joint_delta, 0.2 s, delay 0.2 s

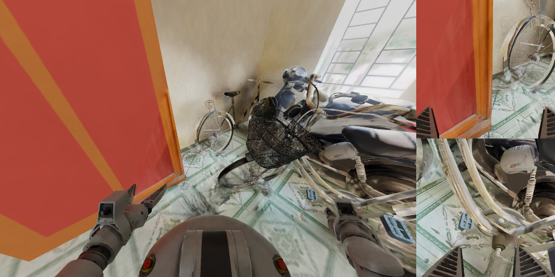R joints -108 -17 23 -156 26 -55 -43, 286 -530 456, 59 -64 -50, -38 -76 52, 58. L joints 127 -4 -9 -164 -6 17 -5, 339 266 546, 94 2 -35, 2 -100 0, 119. Base. Camera 39 23 978, 84 0 -54, 0 -100 0

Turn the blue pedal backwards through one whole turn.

R500500500500500500500501 B500480489
